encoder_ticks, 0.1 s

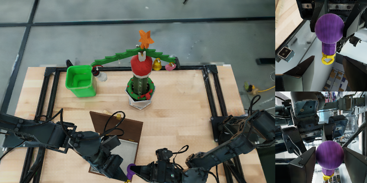R joints 35 107 50 64 46 91, -165 0 234, 20 98 8, -8 10 -99, 35. L joints -14 86 61 -2 23 -90, -186 38 249, -58 -70 -42, -11 -44 89, 35. Camera -149 -7 843, 40 -2 -91, -3 -100 1
2450,3267,2617,2780,2572,3078,35,1889,3026,2748,2023,2309,1020,35

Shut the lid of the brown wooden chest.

2450,3267,2617,2780,2572,3078,29,1922,2944,2713,1969,2339,1043,36
